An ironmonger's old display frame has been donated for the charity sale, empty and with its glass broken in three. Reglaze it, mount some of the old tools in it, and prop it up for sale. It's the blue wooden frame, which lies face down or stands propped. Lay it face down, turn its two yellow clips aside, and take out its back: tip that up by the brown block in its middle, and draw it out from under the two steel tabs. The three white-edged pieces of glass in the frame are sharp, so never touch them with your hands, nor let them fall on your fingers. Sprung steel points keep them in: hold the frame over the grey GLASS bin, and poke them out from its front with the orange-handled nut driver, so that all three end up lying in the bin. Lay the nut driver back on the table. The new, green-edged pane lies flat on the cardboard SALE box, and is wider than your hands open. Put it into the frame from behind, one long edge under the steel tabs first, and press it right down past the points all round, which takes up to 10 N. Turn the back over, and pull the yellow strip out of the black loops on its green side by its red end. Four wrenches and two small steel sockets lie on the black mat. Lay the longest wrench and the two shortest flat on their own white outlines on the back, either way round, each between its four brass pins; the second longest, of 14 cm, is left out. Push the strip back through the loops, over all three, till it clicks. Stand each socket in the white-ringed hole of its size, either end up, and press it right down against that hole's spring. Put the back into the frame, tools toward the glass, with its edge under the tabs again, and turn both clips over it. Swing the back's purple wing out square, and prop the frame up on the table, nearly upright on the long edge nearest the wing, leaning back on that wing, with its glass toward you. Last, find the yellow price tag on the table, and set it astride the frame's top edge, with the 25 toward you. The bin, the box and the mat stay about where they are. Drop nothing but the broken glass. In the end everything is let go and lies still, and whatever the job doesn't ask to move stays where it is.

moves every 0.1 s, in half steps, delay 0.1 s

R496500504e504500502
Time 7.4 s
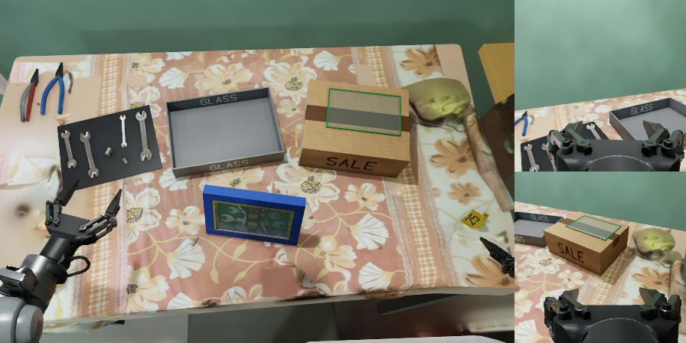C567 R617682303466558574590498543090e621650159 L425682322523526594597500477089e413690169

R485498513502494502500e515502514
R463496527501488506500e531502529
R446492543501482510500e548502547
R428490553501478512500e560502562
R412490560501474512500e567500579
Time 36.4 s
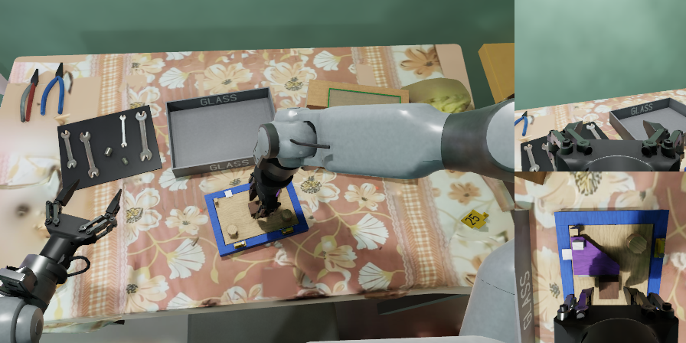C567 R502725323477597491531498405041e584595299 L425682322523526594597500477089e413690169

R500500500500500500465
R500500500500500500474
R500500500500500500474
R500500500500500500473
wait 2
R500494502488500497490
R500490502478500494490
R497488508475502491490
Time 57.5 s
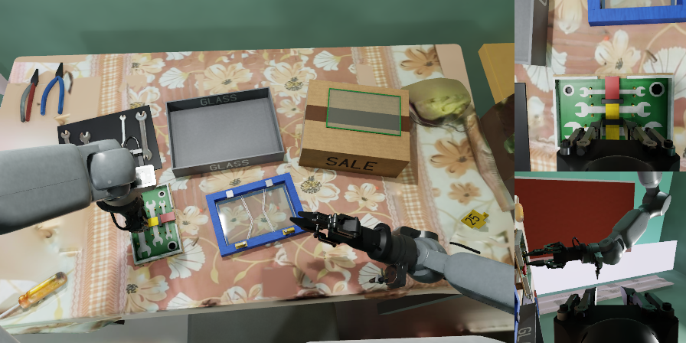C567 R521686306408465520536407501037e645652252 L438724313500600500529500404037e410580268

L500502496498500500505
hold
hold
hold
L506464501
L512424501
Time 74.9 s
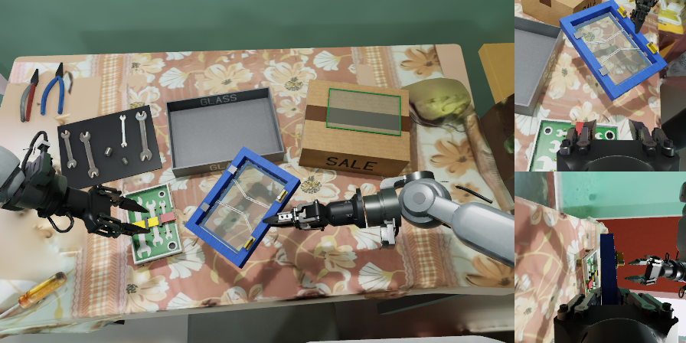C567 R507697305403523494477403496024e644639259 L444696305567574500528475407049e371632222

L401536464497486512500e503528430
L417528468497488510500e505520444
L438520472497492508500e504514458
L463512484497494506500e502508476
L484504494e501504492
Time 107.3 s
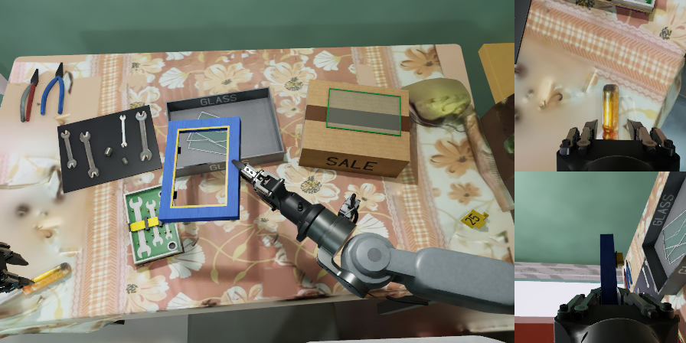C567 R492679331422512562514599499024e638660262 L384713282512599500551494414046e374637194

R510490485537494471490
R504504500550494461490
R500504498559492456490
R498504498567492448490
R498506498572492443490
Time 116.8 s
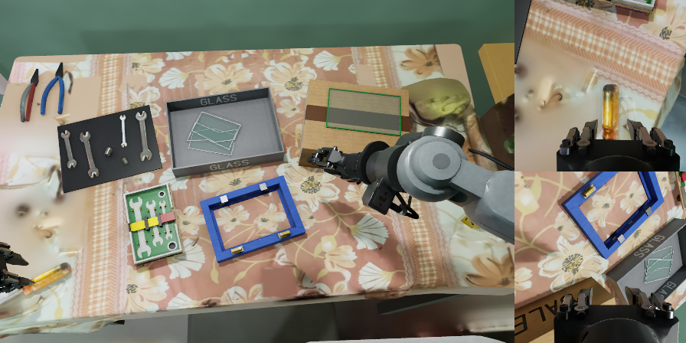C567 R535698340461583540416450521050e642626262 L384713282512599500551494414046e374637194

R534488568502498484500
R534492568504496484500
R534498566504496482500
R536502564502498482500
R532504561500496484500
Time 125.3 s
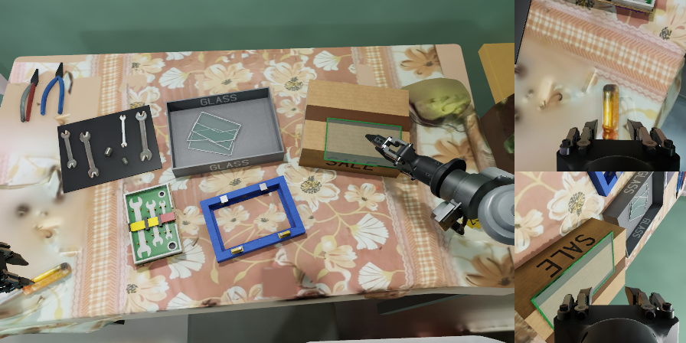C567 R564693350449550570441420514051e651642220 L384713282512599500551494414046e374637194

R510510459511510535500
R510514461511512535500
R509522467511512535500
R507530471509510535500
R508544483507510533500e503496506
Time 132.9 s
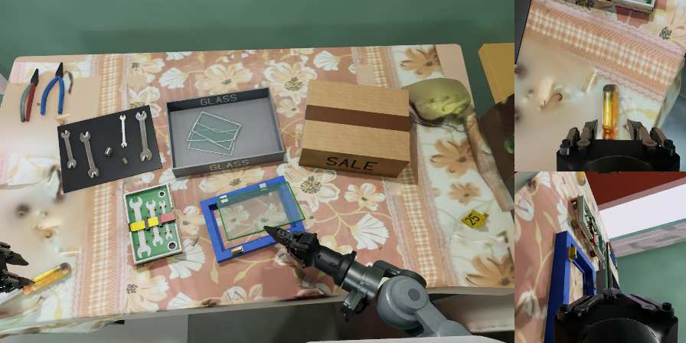C567 R505712307415518551497404529003e627689198 L384713282512599500551494414046e374637194

R490502501
R494500503
R492502499500498502498e460526480
R492504497e452530477
R497500506
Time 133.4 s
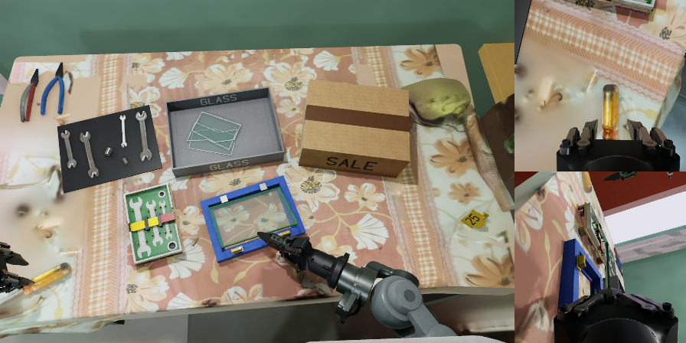C567 R502714305414518548496405530003e618696193 L384713282512599500551494414046e374637194

R496502502500500500498
R496502500
R496498500e477514492
Re477512490
R501494506
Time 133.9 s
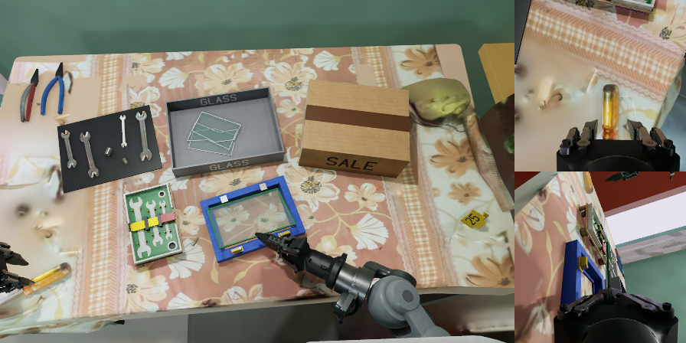C567 R501715305414519547496405531003e613699191 L384713282512599500551494414046e374637194

R502496502
hold
hold
R502496502
R502496502
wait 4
R502508502
R504516504
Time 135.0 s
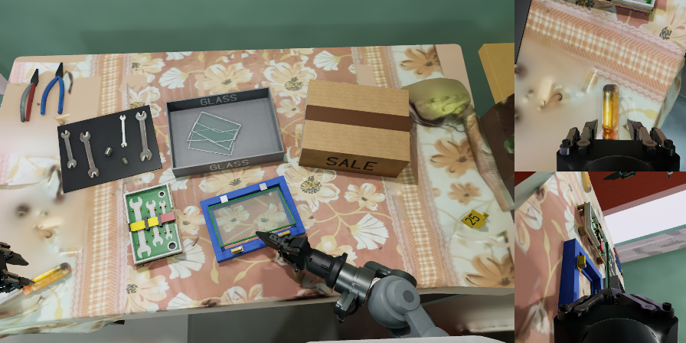C567 R501715305414518548497405530003e612699190 L384713282512599500551494414046e374637194

R504520504
R500516502e483508492
R498510498e481508492
R502506502
R506506503
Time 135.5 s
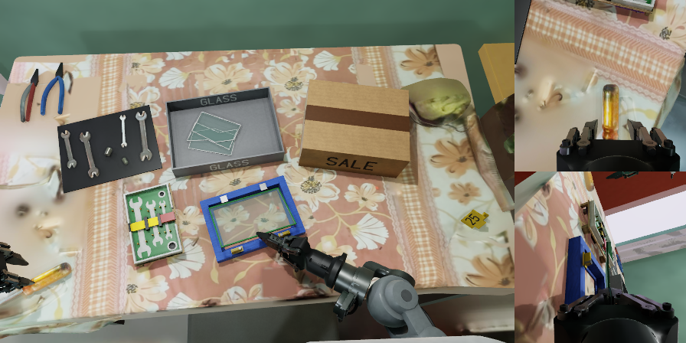C567 R502717306414518548497405530003e610700189 L384713282512599500551494414046e374637194

R510506503
R508506503
R504508500500500496498
R500512500501500494498
R498512500501500492498
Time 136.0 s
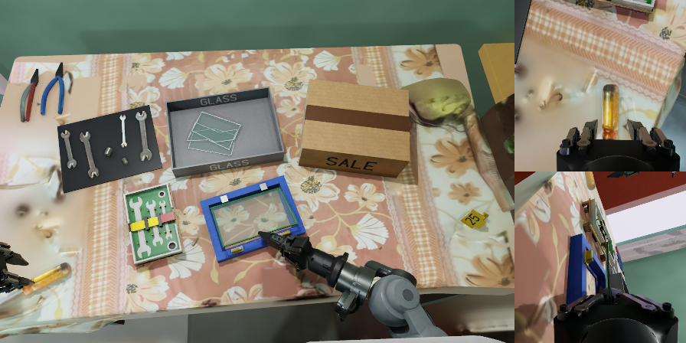C567 R503718306414518548496404529003e610700189 L384713282512599500551494414046e374637194

R498516498501500492498
R496518498503500492498
R496520498e487506493
R496520498e485506492
R498514500
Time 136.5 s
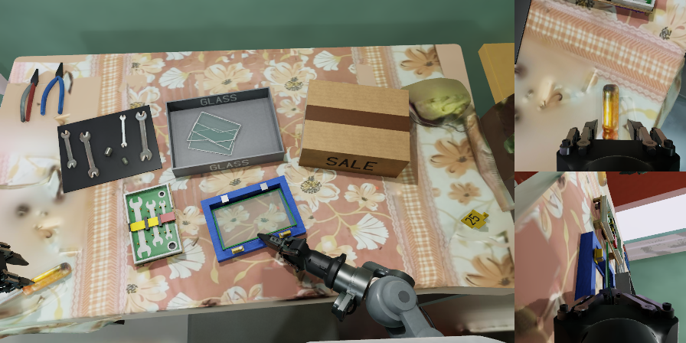C567 R502722306415522548490404527003e609701189 L384713282512599500551494414046e374637194

R500510502
R498508502
R497508506
R495508508
R495506508
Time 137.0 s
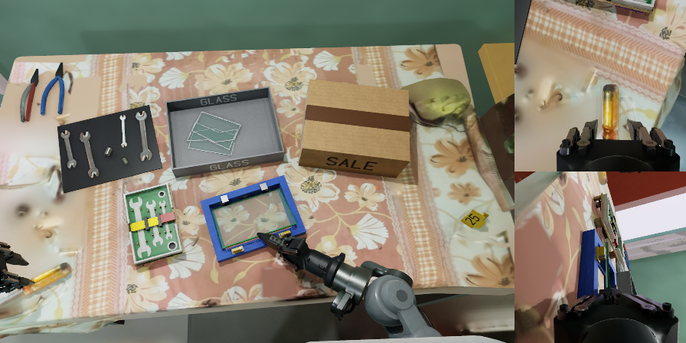C567 R502723307415522548491404527003e608702189 L384713282512599500551494414046e374637194

R495506508
R497506508
R498506504
R500506502e490504497
R500506500e490504495
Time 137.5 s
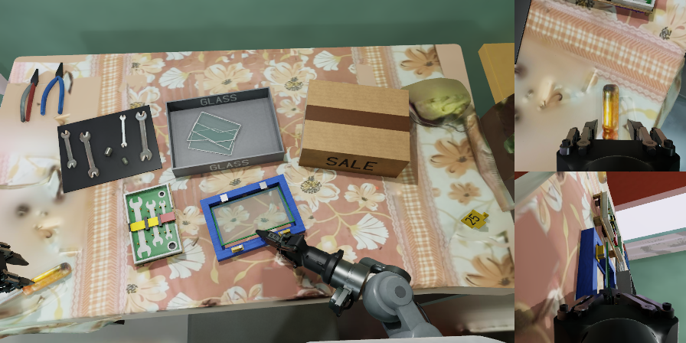C567 R501723309415522548491404527003e607703191 L384713282512599500551494414046e374637194

R500506500
R500506500
R500506500
R502506500
R502506500
R502506500
R502506500
R502506500
R500506498499498490514
R500508498498498478512
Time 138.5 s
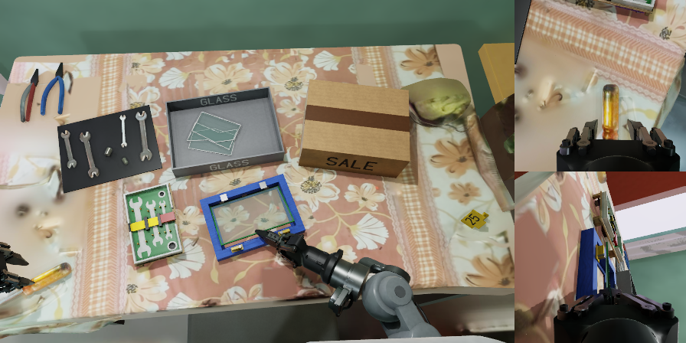C567 R501724309415523548490405528004e606704191 L384713282512599500551494414046e374637194

R498498498503496474509
R498502496503494474500
R500502496501494474500e492514521
R498500498501494474500e482518520
R498498500502496476500
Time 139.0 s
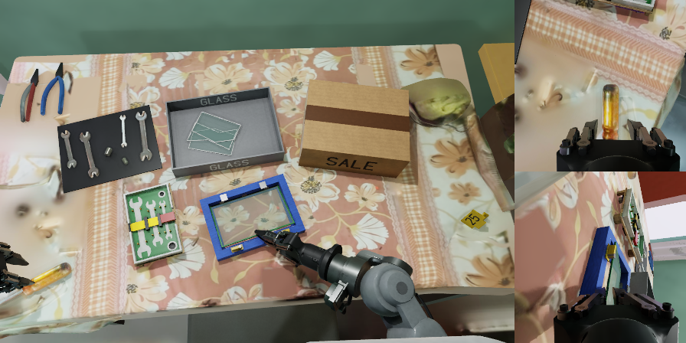C567 R501725308421542545468409528013e607705196 L384713282512599500551494414046e374637194

R498496500502496476500
R503494494498492478500
R505492488494490479500e480522544
R509492487492488481500e472524541
R507490491493490485500
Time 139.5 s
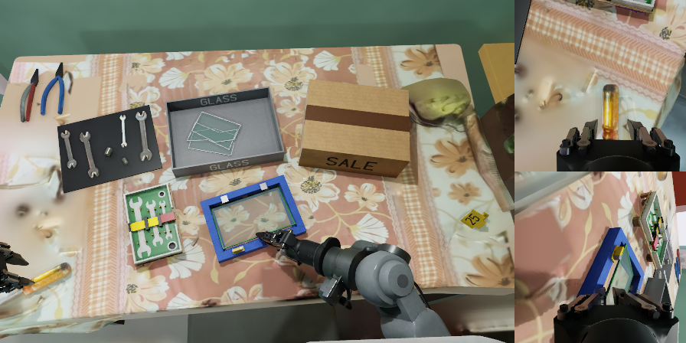C567 R503725306429559538449419528013e605709205 L384713282512599500551494414046e374637194

R506488497497494488500
R504488496499494490500
R503488494499494492500
R505490494497494492500e505502533
R505490494497494492500
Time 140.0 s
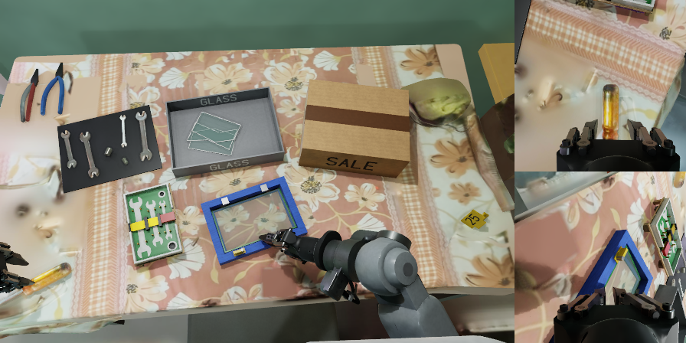C567 R505725304433568531439426529014e604712214 L384713282512599500551494414046e374637194

R502490498
R498492500
R498496498
R498496498
R498498498
R498498498
R498498498
R498498498
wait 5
R498500502500496500500
R495498506500492500500
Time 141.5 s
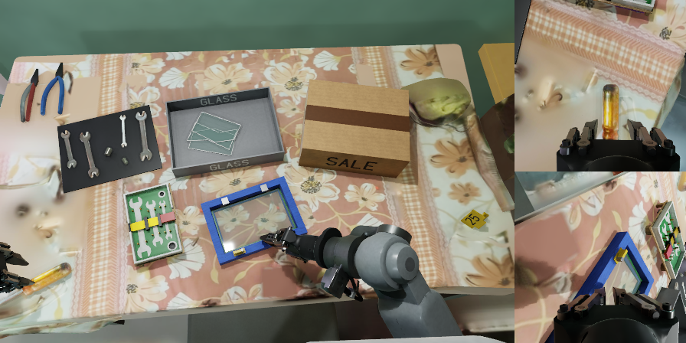C567 R505723304434570529436428528014e604712219 L384713282512599500551494414046e374637194

R495500510500490498500
R497500512500488498500e522488542
R495500510500488498500e526486543
R499502512500490498500
R497500510500490498500
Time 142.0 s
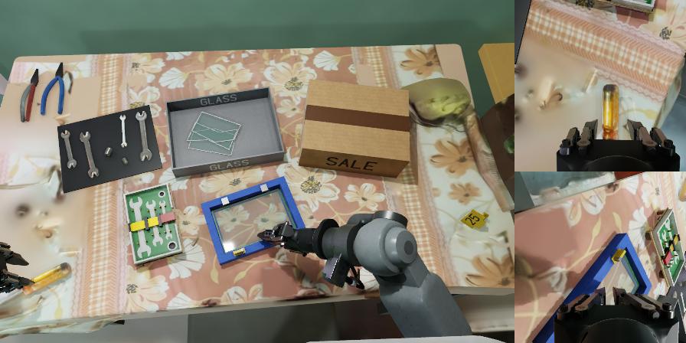C567 R504723305432570523434429522014e607710226 L384713282512599500551494414046e374637194

R499502510500492498500
R497504510
R497506508500496500500
R495506508500494500500
R493504507500494500500
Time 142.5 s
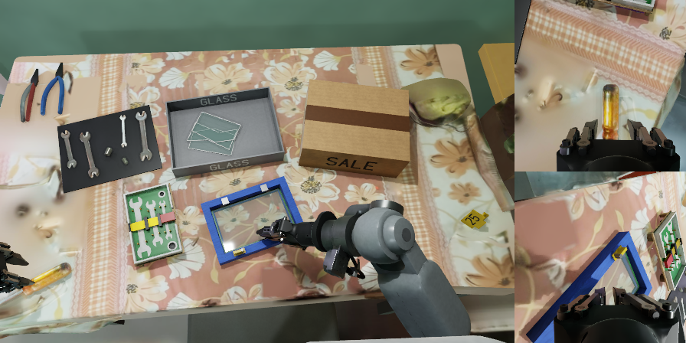C567 R503724307432571519432429518014e607710231 L384713282512599500551494414046e374637194

R491504509500494500500
R493502505
R493502505
R493504505500496500500
R493506507
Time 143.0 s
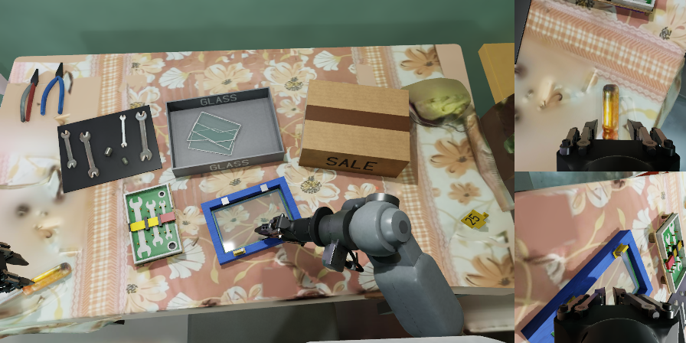C567 R502725309432571517431430516014e605711233 L384713282512599500551494414046e374637194

R493504507500496502500
R493504507500494502500
R495504508
R495502506
R496506502
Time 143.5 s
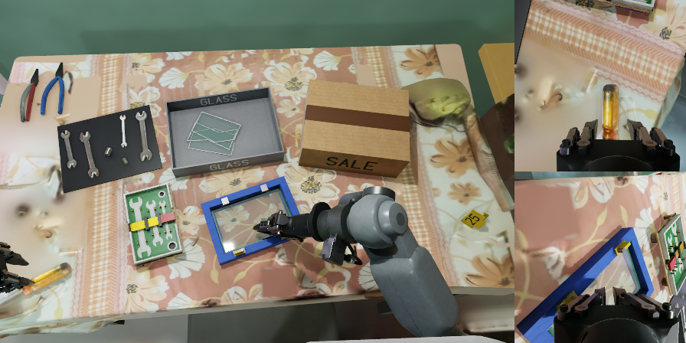C567 R502727310431571514431429514014e602712234 L384713282512599500551494414046e374637194

R498508502
R498510500
R498510500
R498512498
R500514498
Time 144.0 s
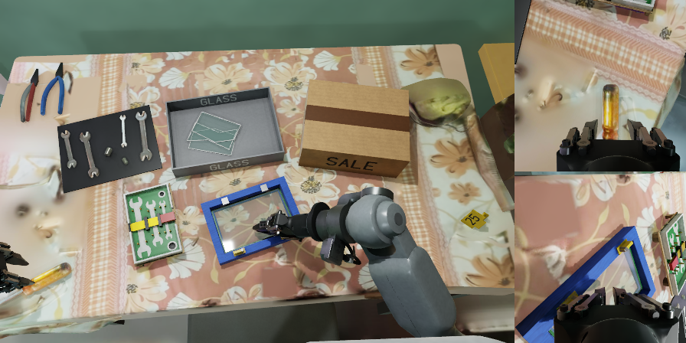C567 R501728311430570515431429513014e602712234 L384713282512599500551494414046e374637194

R500516498
R498514500
R500516498
R502520498
R504522498
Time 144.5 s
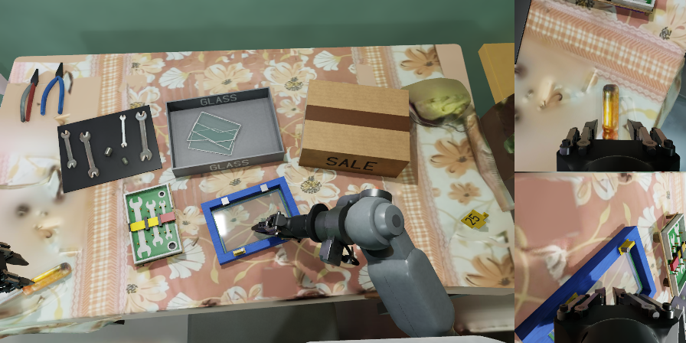C567 R500729311430569515432428512013e601713232 L384713282512599500551494414046e374637194

R506526497
R506524497
R500500500500500500500
hold
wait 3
R506466499498500496518
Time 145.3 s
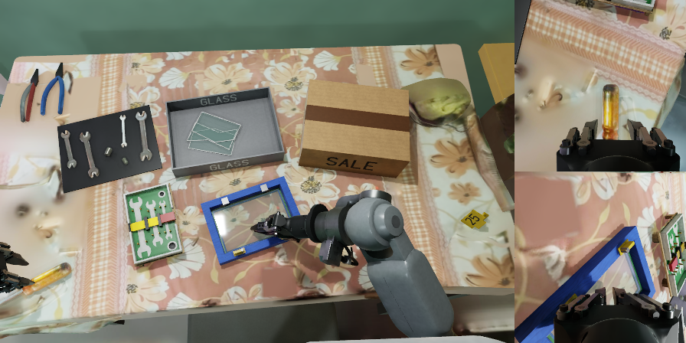C567 R500729311429569515432427512013e601713232 L384713282512599500551494414046e374637194

R510430497495500493518
R506440505500498496513
R501474508
R500496502
hold
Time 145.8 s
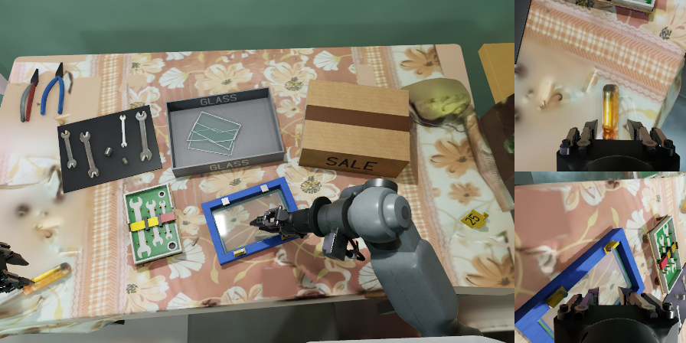C567 R502721310431571513430430514030e602711238 L384713282512599500551494414046e374637194

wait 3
R500476500504504517500
R504454500507508533500
R516452502506512537500e550482417
R516454502506512537500e548480416
R518482498504506517500
R512502497
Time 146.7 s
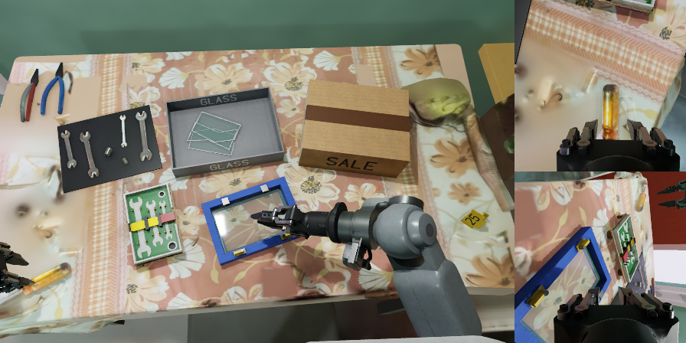C567 R502709311416550522452413512030e608710225 L384713282512599500551494414046e374637194

hold
hold
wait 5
R502500498498502502500e505498494
R513500491494504503500e519488488
R530502485485506505500e542472478
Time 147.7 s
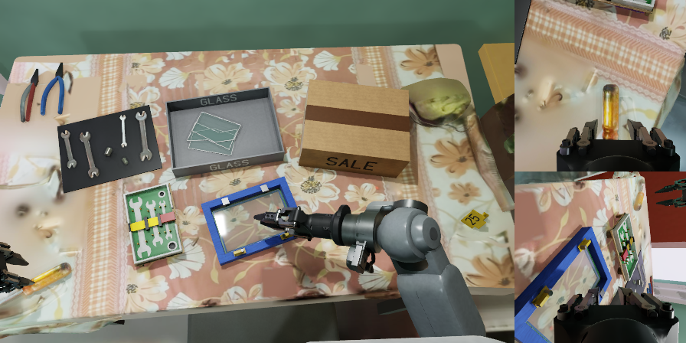C567 R503709310415548523454412513030e611708222 L384713282512599500551494414046e374637194

R544502478479508508500e563454472
R557500475475510510500e582436464
R565498474471512507500e594414463
R569490477467516507500e599394470
R566482480465518507500e601374476
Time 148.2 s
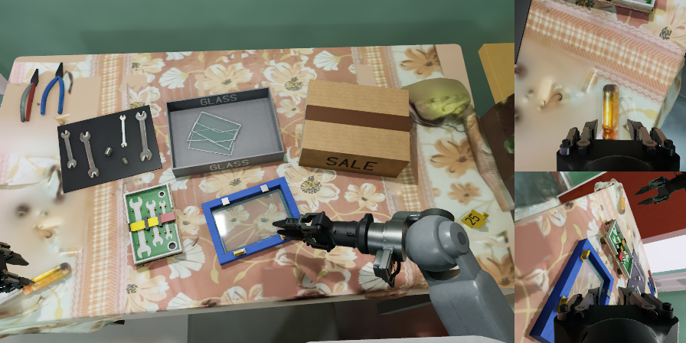C567 R514706305412543521465413535030e627694216 L384713282512599500551494414046e374637194

R560480486465518507500e597356490
R549478493463518504500e587344511
R534480499462518500500e573338531
R518482504464516498500e557336554
R499490506464514498500e539340574
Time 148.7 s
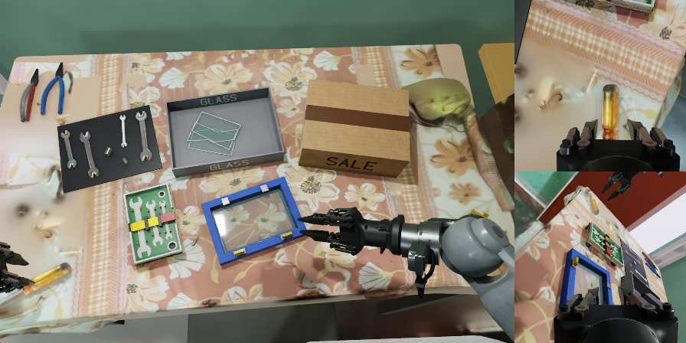C567 R524696305412542523483427566030e647660217 L384713282512599500551494414046e374637194

R483502504462514494500e521350591
R468514501465512492500e502366603
R453522491467508493500e487386611
R451534485467506491500e475406612
R450536481471504489500e467426607
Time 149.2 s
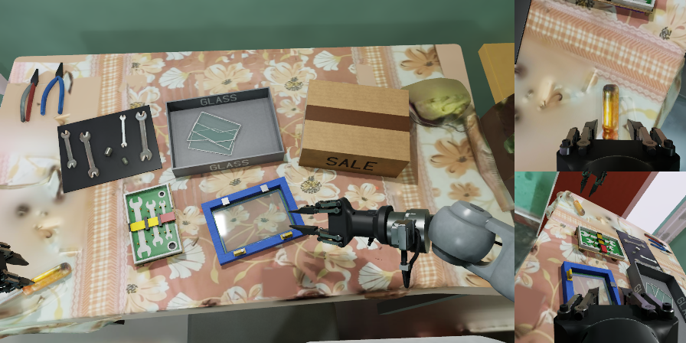C567 R518696308416550521493452587030e650628239 L384713282512599500551494414046e374637194

R450538475475502489500e465446595
R456536474479502492500e466462579
R466530477485500492500e472476560
R482520482490500495500e482486536
R491508491e492494515
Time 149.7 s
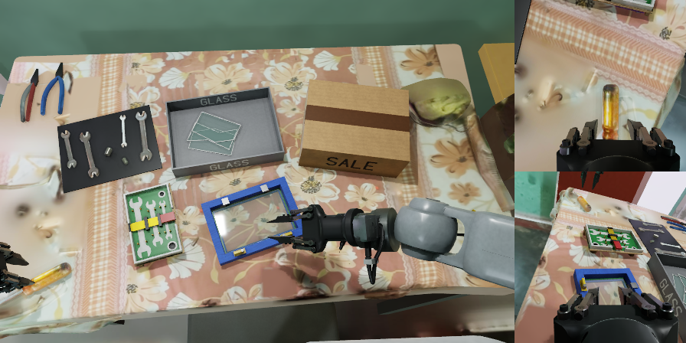C567 R508703304420558514494468595030e643617258 L384713282512599500551494414046e374637194

R500504496
R502504500
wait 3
R503508510500500496500e495498510
R505528529499496486500e480492536
R503550555498492476500e457490574
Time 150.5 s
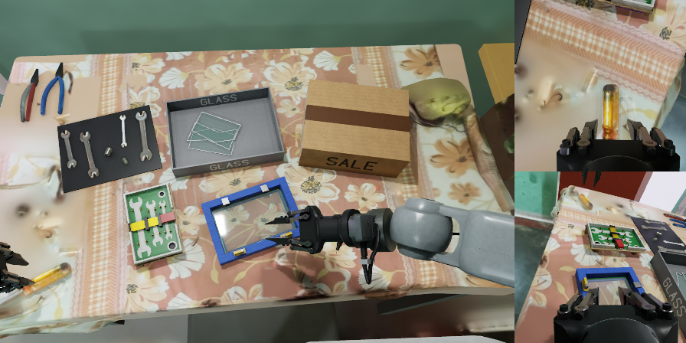C567 R507705305421561513492470595030e640616262 L384713282512599500551494414046e374637194

R484562577497490470500e431494606
R450562581495488469500e405510629
R403550569490486477500e382532639
R355536544485486484500e366556636
R322522515480486494500e356576618
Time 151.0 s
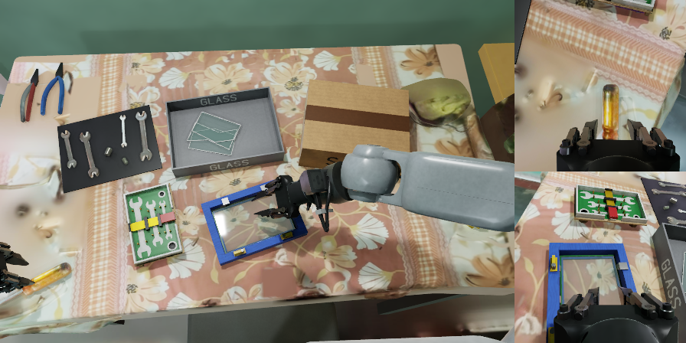C567 R497718323437578503479479595030e621619287 L384713282512599500551494414046e374637194

R305506483476488502500e356588594
R319496462473492505500e371588568
R350486453475494510500e397574542
R405490465483496506500e436548522
R459498484492500503500e471522509
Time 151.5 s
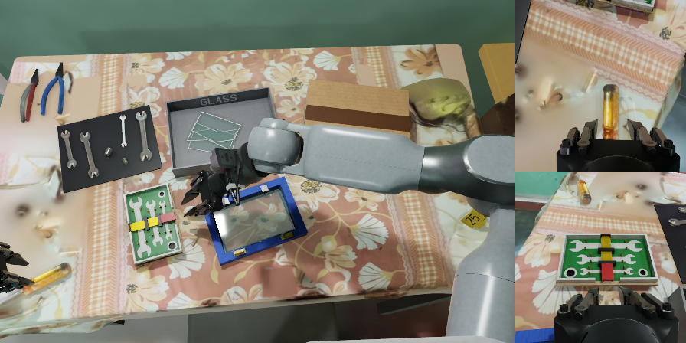C567 R458718319436575484472497596030e593636306 L384713282512599500551494414046e374637194

R490500495
hold
hold
hold
L513500509500502496500e497502508
L549496533503508490500e493506529
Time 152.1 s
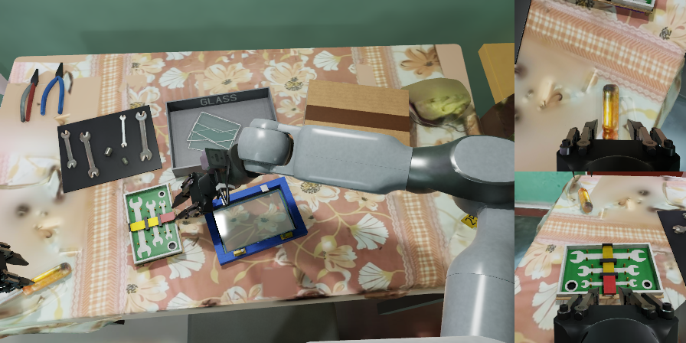C567 R454718317435574482472499596030e590639307 L385713282512599500551494414046e374637195

L590486561508516483500e487510555
L621472576508524481500e485504575
L631460573508528483500e485492589
L626450563506526484500e489478587
L604450544503522490500e495470576
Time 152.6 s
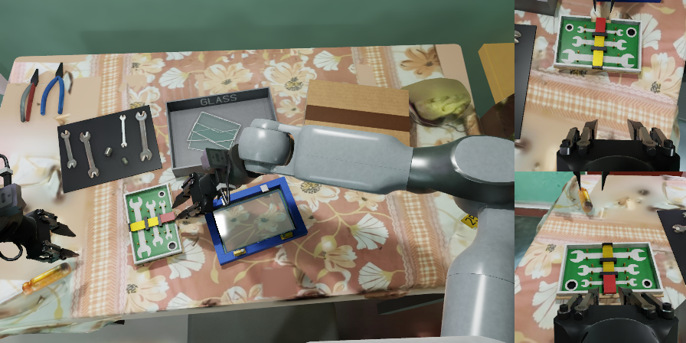C567 R455718317435574482472499596030e590639307 L411706298527596502534492406046e371637210

L575458530503518494500e498466558
L543472516502512498500e501472532
L513488507e501486512
L504498500
hold
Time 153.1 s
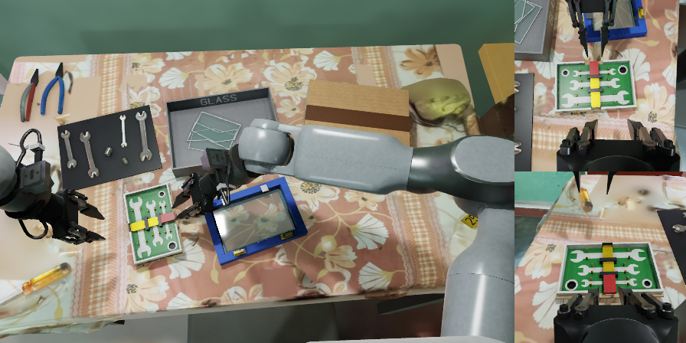C567 R455718317435574482472499596030e590639307 L424699303531595500523492403046e371631221

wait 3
L508502505e501496506
L531506511500506498500e501482526
L561512516498514498500e507460555
L583520518498520500500e514438578
L595528515496520502500e525420595
